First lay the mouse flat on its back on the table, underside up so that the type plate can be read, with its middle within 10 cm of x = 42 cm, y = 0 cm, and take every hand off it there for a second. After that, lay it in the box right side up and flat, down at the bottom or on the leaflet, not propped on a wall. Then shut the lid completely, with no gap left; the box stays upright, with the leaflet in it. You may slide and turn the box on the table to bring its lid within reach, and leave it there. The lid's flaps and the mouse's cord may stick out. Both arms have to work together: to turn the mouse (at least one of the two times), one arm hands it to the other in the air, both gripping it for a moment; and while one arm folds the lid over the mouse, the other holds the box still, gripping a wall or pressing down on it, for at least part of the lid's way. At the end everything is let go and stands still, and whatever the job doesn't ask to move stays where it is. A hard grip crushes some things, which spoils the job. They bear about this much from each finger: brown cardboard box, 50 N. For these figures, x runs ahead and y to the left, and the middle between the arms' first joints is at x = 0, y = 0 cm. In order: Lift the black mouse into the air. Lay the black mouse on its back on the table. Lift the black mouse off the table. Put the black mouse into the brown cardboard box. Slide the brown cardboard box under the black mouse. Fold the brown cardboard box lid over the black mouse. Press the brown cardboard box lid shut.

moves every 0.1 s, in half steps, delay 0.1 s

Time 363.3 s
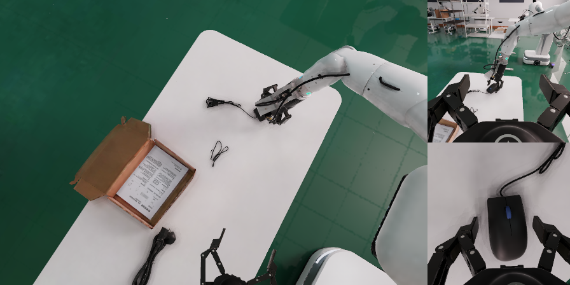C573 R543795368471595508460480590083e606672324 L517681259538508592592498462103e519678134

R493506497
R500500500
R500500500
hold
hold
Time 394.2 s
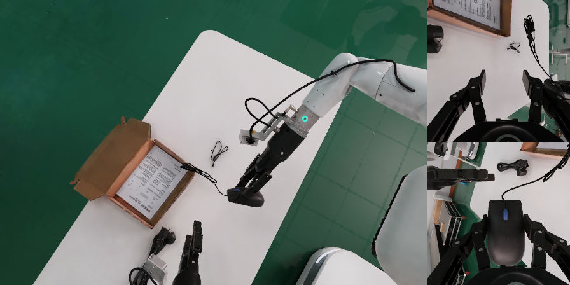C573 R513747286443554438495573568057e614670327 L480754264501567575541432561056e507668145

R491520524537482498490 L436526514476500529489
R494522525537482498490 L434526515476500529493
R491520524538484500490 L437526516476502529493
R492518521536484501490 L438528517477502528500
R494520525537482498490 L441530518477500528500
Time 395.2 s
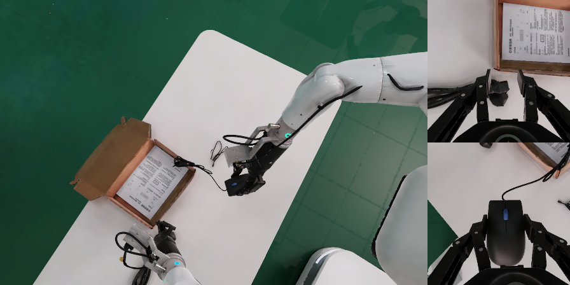C573 R513760294461586466473525593057e605656330 L449771267464584541557485581043e500665175

R491510512522490501490 L479518504489500512500
R494508509519490500490 L484518505491500508500
R492506510514492500490 L488516503493500507500
R494502506510494501490 L494512501495500503500
R496504505512494500490 L496510500495500503500
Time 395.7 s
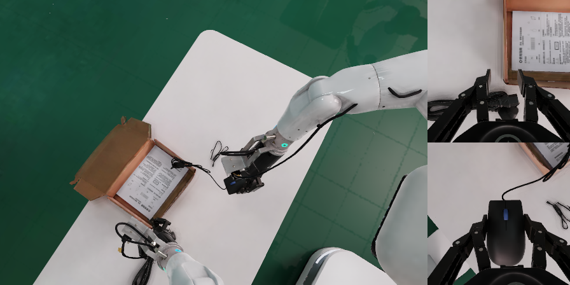C573 R513763297464590475467512593057e601653329 L445774267457584534557496582043e502666184

R496508509514494500490 L492510498495498503500
R494510509516492499490 L493510500495500503500
R494506506512494500490 L497510499
R492502503508494502490 L499506498
R497504507510494501490 L501504497
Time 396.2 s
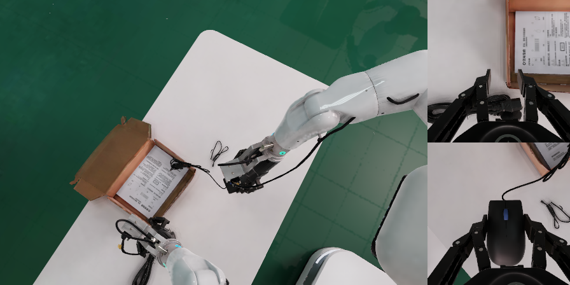C573 R513765298466592483462503592057e597651328 L443776268455584532557499582043e502667187

R497502507507498500490 L501504497
R496498500 L501504497
R498498504 L501504497
R498498504
R498498504
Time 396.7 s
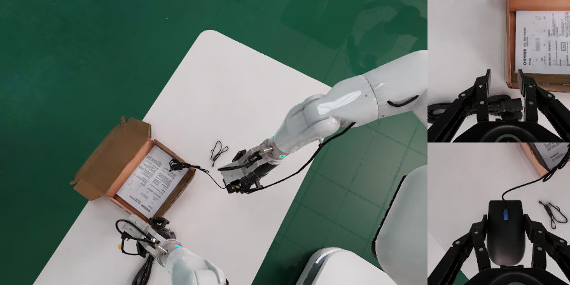C573 R512766298466593486461500592057e597651328 L443776267455584532557499582043e503667188

R498500504
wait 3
L495512510498498501494
L488524522498496501494
L495532526500496500490
L502530522502498499493
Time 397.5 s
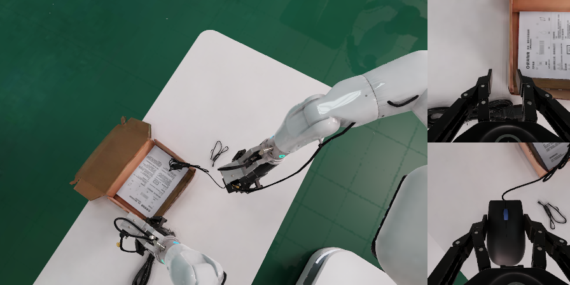C573 R512766299466593486461500592057e596651328 L440780270454584530555501584035e505669192

L504528514
L501522509
L503516508
L501508506
L502508503
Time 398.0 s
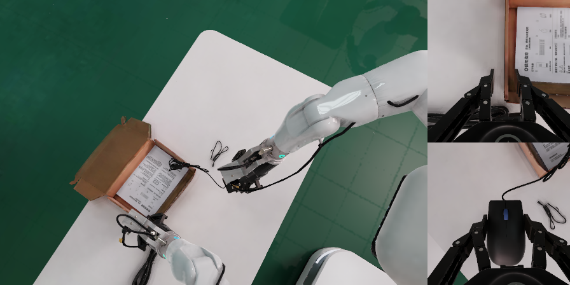C573 R512766299466593486461500592057e596651328 L440785271454584530555500584032e508672197

L499512503
L501516502
L504514502
L504508502502498499494
L501502502500498500494
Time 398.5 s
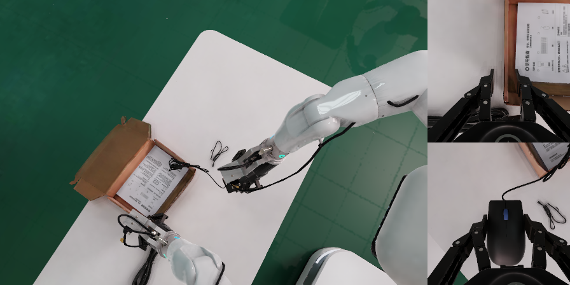C573 R512766299466593486461500592057e596651328 L441788271454584530554500584030e509674198

L499500503500500500487
L499498503500500500487
L498498501501500502487
L498498501501500502490
L501500497500500500492
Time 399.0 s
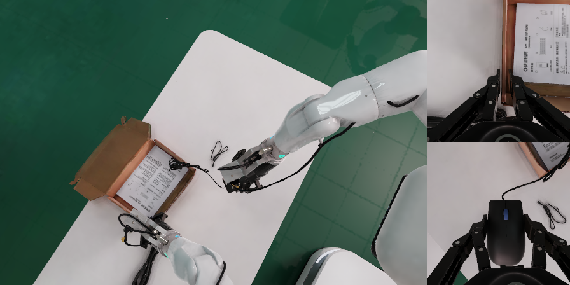C573 R512766299466593486461500592057e596651328 L441788272454583530555500584009e509674198

L497500495500500500494
L498500497500500500495
L498500497500498500495
L498500497500498500495
L499500498500500500504
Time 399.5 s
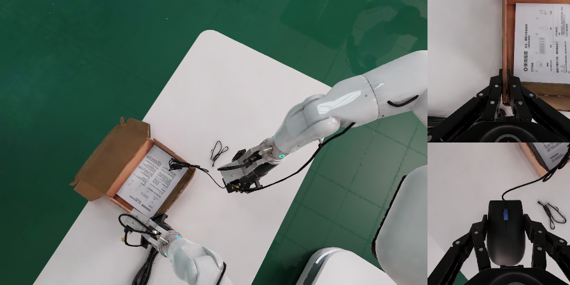C573 R512766299466593486461500592057e596651328 L441788272454583530554499584006e509674198

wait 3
L507500503
L514498508
L532498513499502498500
L548498517
L564496512498502497500
